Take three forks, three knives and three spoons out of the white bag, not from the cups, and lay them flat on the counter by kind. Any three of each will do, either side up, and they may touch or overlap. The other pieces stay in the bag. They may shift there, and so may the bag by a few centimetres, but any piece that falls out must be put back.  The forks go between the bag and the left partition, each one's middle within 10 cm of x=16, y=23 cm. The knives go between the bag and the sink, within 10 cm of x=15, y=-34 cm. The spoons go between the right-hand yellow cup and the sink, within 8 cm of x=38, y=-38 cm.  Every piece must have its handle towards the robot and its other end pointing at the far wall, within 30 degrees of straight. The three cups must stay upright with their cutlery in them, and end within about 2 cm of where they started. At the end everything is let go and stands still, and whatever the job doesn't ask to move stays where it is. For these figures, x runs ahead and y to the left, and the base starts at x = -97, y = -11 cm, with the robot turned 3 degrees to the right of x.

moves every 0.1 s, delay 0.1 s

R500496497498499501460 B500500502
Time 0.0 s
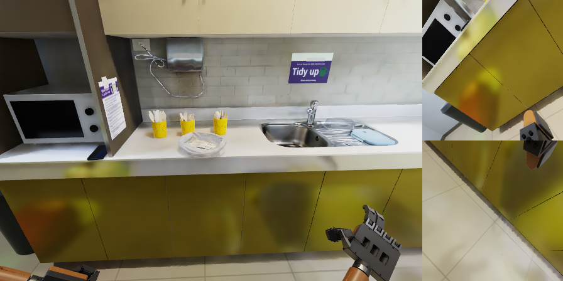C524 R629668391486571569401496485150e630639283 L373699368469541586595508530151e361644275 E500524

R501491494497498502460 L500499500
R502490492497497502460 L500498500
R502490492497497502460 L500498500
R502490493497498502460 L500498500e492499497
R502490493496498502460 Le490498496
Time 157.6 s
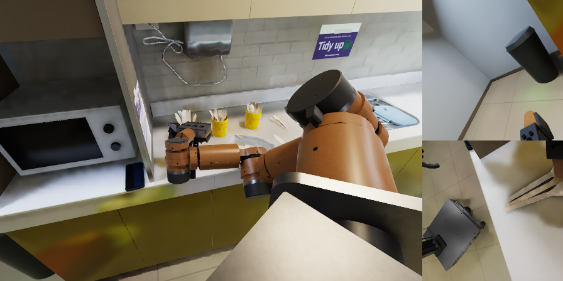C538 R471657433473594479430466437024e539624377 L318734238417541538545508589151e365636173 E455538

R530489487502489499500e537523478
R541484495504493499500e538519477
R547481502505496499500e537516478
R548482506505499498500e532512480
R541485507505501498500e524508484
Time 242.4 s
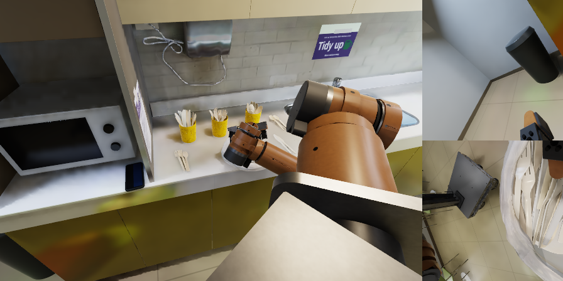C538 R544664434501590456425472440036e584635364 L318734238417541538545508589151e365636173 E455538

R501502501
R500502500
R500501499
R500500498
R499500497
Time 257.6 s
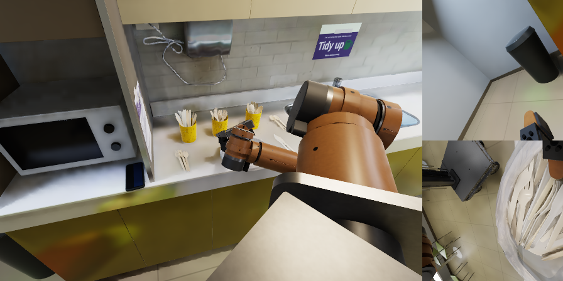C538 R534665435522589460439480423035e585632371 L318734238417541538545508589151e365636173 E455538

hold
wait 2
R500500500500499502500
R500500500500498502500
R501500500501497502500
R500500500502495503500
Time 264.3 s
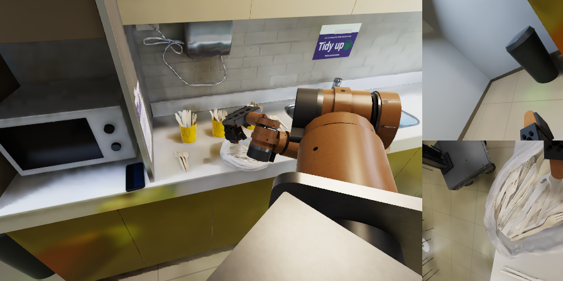C538 R532650442514595474466480408028e607622375 L318734238417541538545508589151e365636173 E455538

R501500506
R501499506
R502499508
R502499507
R501500506
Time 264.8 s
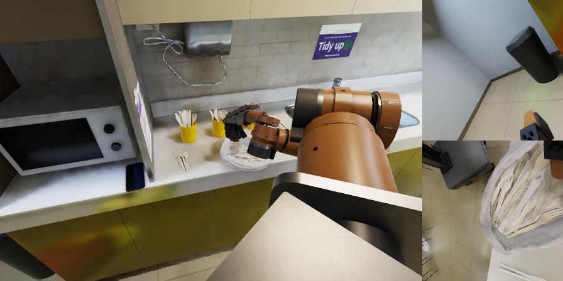C538 R532650445514595474466480408028e607621376 L318734238417541538545508589151e365636173 E455538

R501500506
R501499506
R501499505
R501499504
R501500504
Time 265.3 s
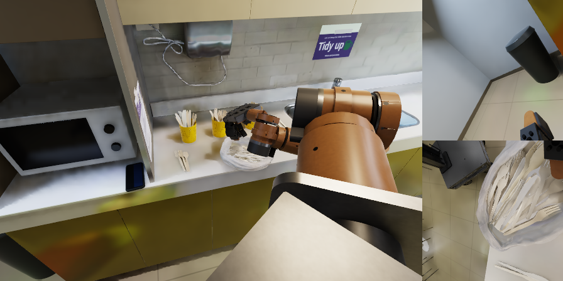C538 R533650448514595474466480408028e607620378 L318734238417541538545508589151e365636173 E455538

R501500504
R501499504e503495505
R501499504e503494506
R501500503
hold
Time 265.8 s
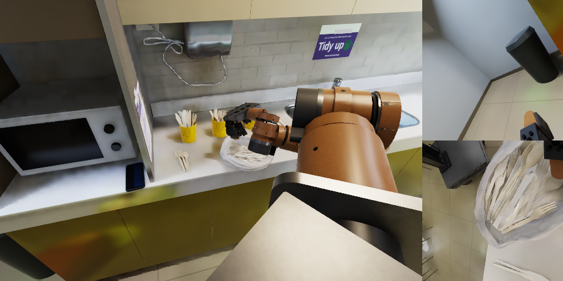C538 R533650450514595474466480408028e608619379 L318734238417541538545508589151e365636173 E455538

R501500502
R501499503
R501499503
R500500502
R500500502
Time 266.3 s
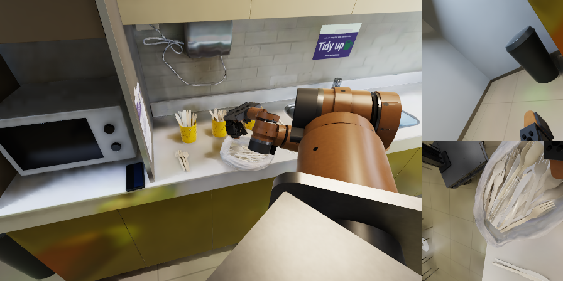C538 R534650451514595474466480408028e609619380 L318734238417541538545508589151e365636173 E455538

R500499503
R501499503
R501500502
R501500502
hold
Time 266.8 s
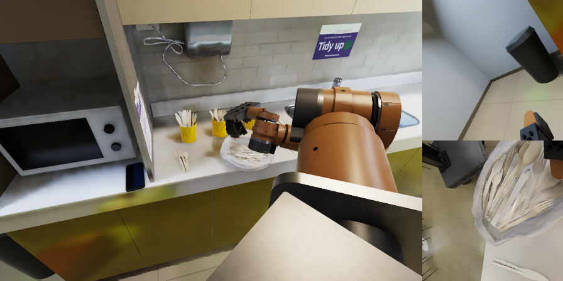C538 R534650452514595474466480408028e609618380 L318734238417541538545508589151e365636173 E455538

hold
Re501496504
Re501496504
hold
hold
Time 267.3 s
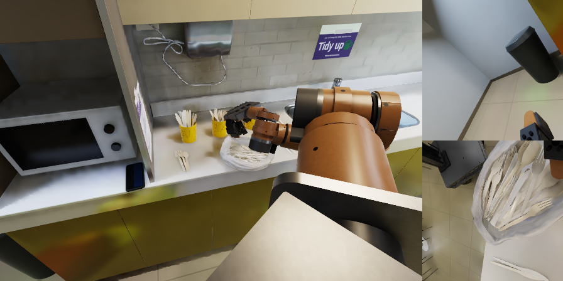C538 R534650452514595474466480408028e609618381 L318734238417541538545508589151e365636173 E455538

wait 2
R500502496499502498507
R500504492498504497507
R499504490498504497500
R500504490498504497500
R499504490498505497500
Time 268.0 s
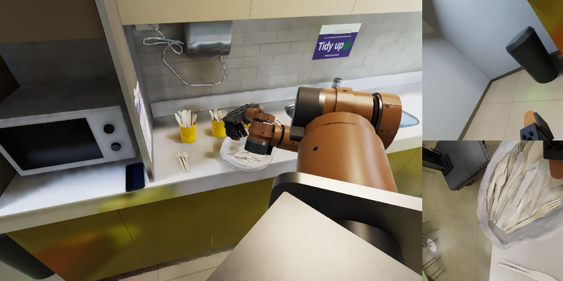C538 R535652449517594470460479411036e605619382 L318734238417541538545508589151e365636173 E455538

R499505490498505497500
R499505490498504497500
R500504490498505497500
R500504490498505497500
R499505490499504497500
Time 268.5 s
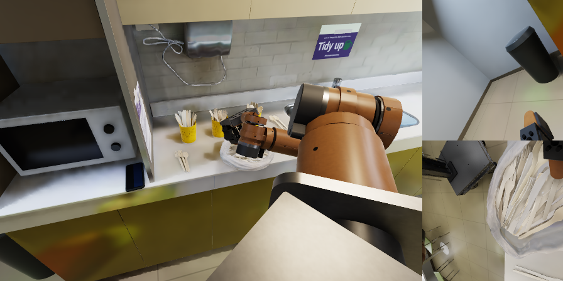C538 R535655444519592465450478416035e597623383 L318734238417541538545508589151e365636173 E455538

R499503494
R499502495499503499500
R500503493498504498500e485507496
R499503494499503498500e487507495
R499503494499503499500
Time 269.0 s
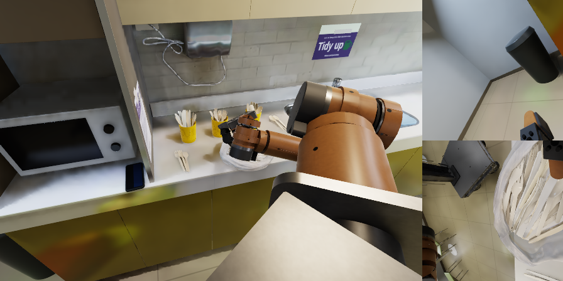C538 R535657440521590462444479420035e591625382 L318734238417541538545508589151e365636173 E455538

R500503494499503498500
R500502495499503498500
R500501496
R500503498
R500504499
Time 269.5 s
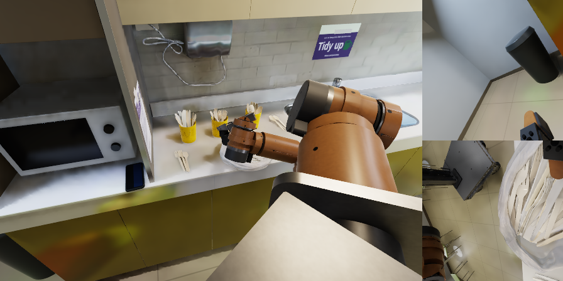C538 R535658437521589460440479423035e587627381 L318734238417541538545508589151e365636173 E455538

R500504500e498504494
R500504500e498504493
R500504499
R500503499
R500502500
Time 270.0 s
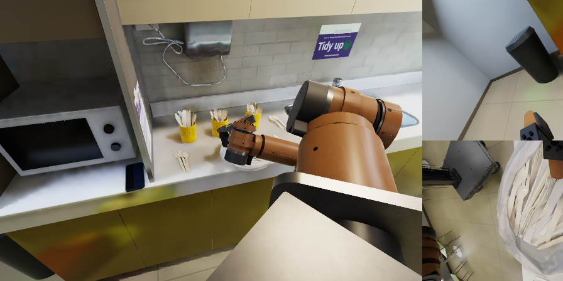C538 R535660437521589460440479423035e587628379 L318734238417541538545508589151e365636173 E455538

R500502500
R500502500
R500502500
R500502500
R500502500
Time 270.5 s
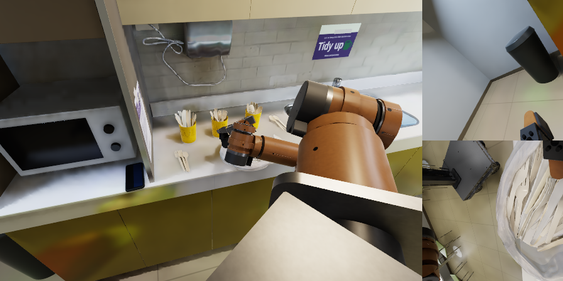C538 R535662437521589459440479423035e588628378 L318734238417541538545508589151e365636173 E455538

R500502500
R500502500e498503494
R501502499e498504493
R500503499
R500502500
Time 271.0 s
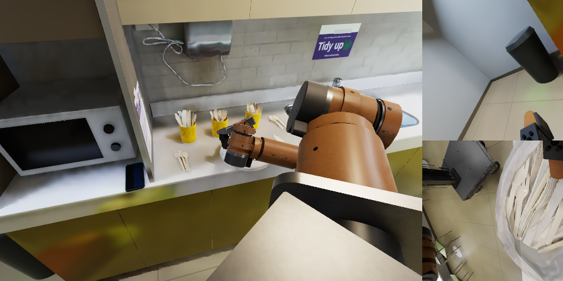C538 R535663437522589460440479423035e587629377 L318734238417541538545508589151e365636173 E455538

R500502500
hold
hold
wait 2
R500502500
R500504500
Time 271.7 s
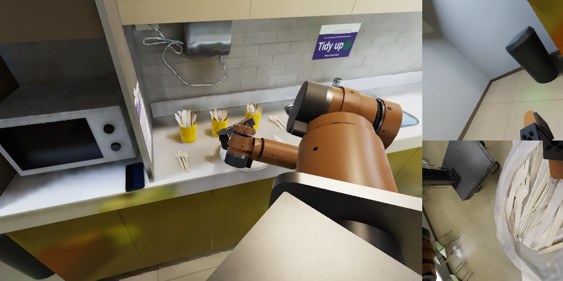C538 R535664437521589460440479423035e588630376 L318734238417541538545508589151e365636173 E455538

R501505500
R501504500
R500503500
R500503500
R500503500
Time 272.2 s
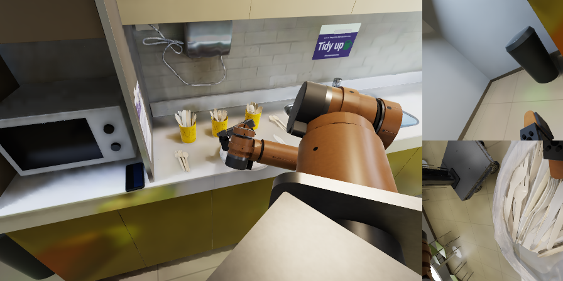C538 R535666437521589460440479423035e588630375 L318734238417541538545508589151e365636173 E455538

R500503500
R500502500
R500501501
R500501502
R500500502e498502497
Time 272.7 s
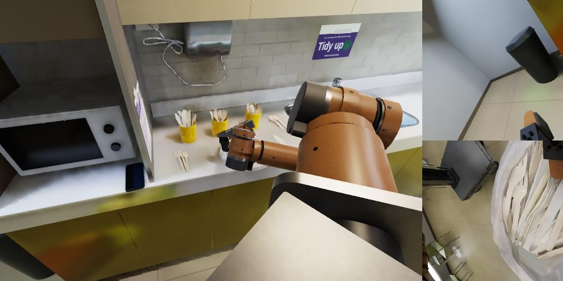C538 R535667437522589460440479423035e589630375 L318734238417541538545508589151e365636173 E455538

R501499502e497502497
R500500502
R500500503
R500500503
R500499502
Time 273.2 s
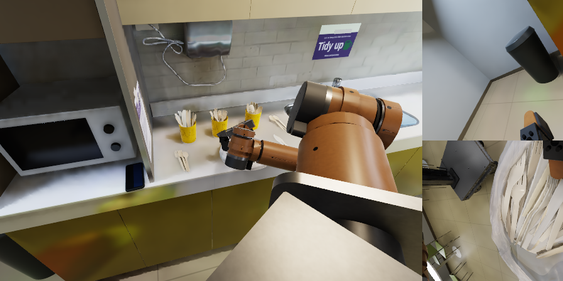C538 R535667439522589460440479423035e588630374 L318734238417541538545508589151e365636173 E455538

hold
R500500502
R500500502
R500499502
R500499503
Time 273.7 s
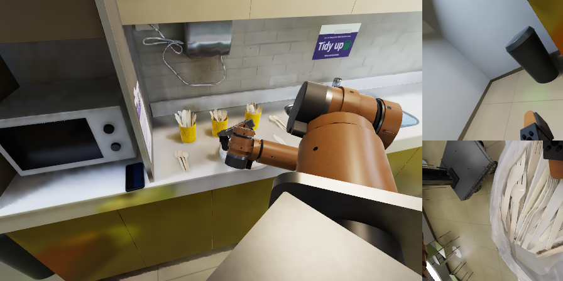C538 R535667439522589459440479423035e588630375 L318734238417541538545508589151e365636173 E455538

hold
hold
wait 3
R500498499
R500497499500501500500
R500498500
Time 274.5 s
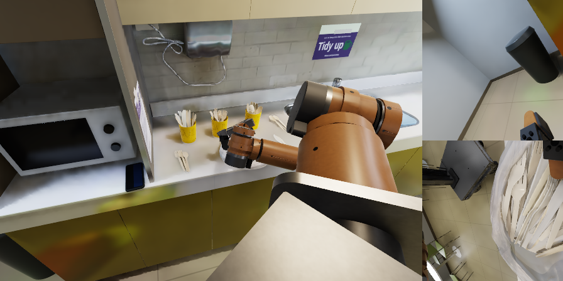C538 R535667440521589459440479423035e588630375 L318734238417541538545508589151e365636173 E455538

hold
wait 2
R500498500
R499497500501500501500
R499498501
hold
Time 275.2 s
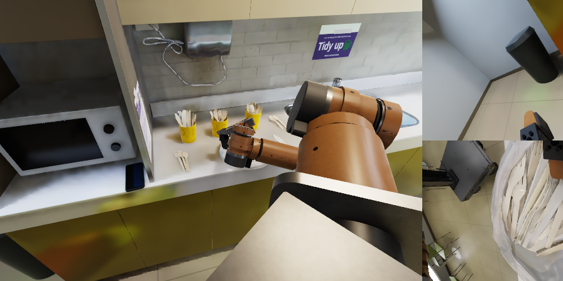C538 R535666440520589460440479423035e587630376 L318734238417541538545508589151e365636173 E455538

hold
hold
R500494500499500499500
R500488499
R498491500505502506500
R498497499509505511500
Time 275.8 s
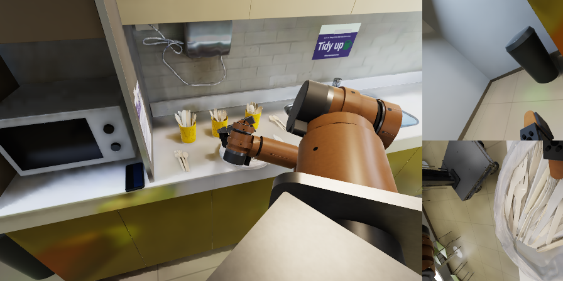C538 R535663440519590461439479423035e587630376 L318734238417541538545508589151e365636173 E455538

R501500497509506511500
R500500497510506511500
R500501497510507511500
R500501497509507511500
R501502497505503506500
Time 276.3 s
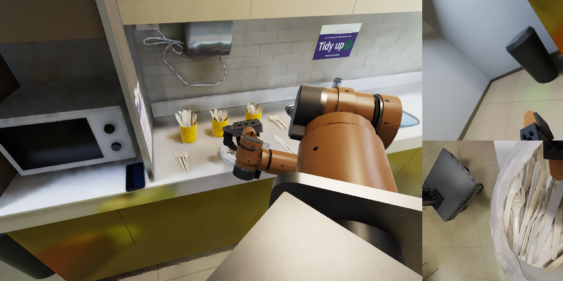C538 R534662440493597478435479427035e595631365 L318734238417541538545508589151e365636173 E455538

R501503498
R500502500
R500502500
R500502500
R500502500
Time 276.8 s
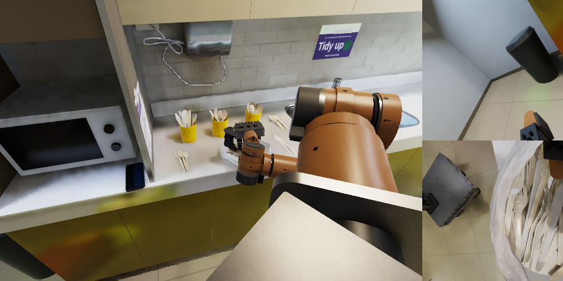C538 R534663439490598481434479427035e597631361 L318734238417541538545508589151e365636173 E455538

R500502500
hold
Re497502496
Re497502496
hold
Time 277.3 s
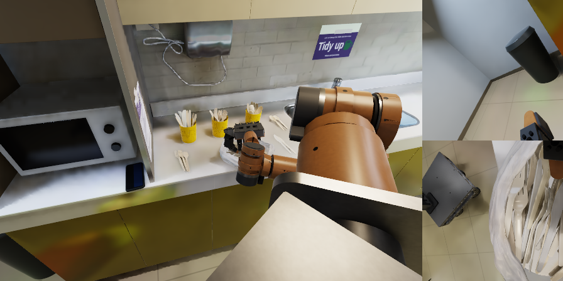C538 R534664439490598481434479427035e597632361 L318734238417541538545508589151e365636173 E455538

hold
hold
R500500504
R501499507
R502499507
R502499507
